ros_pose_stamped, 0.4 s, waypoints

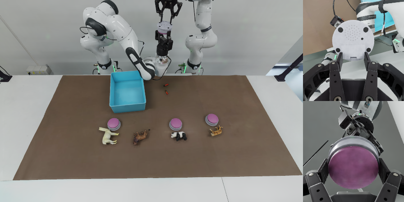R 262 73 482, 0 0 100, -85 -52 0, 79. L 233 82 508, 5 -4 -100, -28 -96 3, 49. Camera 1052 -27 891, -58 3 -81, 2 100 2
right_pose: {position: {x: 0.2622, y: 0.0733, z: 0.4818}, orientation: {x: 0.001, y: 0.002, z: 0.872, w: 0.489}}
right_gripper: {position: 0.0792}
left_pose: {position: {x: 0.2334, y: 0.0817, z: 0.5076}, orientation: {x: 0.990, y: -0.140, z: 0.029, w: 0.018}}
left_gripper: {position: 0.0491}

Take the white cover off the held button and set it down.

right_pose: {position: {x: 0.2621, y: 0.0728, z: 0.4820}, orientation: {x: 0.001, y: 0.001, z: 0.872, w: 0.489}}
right_gripper: {position: 0.0395}
left_pose: {position: {x: 0.2344, y: 0.0810, z: 0.5091}, orientation: {x: 0.990, y: -0.140, z: 0.028, w: 0.017}}
left_gripper: {position: 0.0436}
